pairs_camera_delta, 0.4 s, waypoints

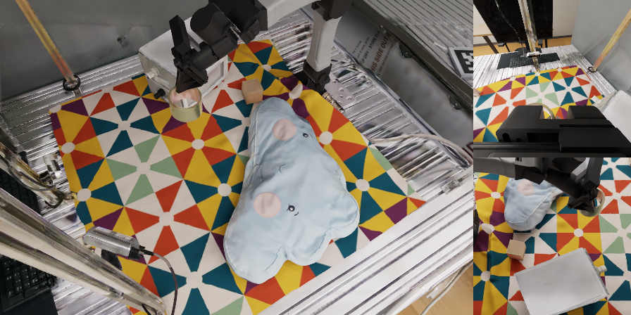R -150 -184 822, -83 44 35, -24 -85 48, 9. Camera 869, 1 -50 -87

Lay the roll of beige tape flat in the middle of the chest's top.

position x=-4 y=-150 z=+60 rotation rx=-0.3 ry=+8.4 rz=+12.9 grip=-9
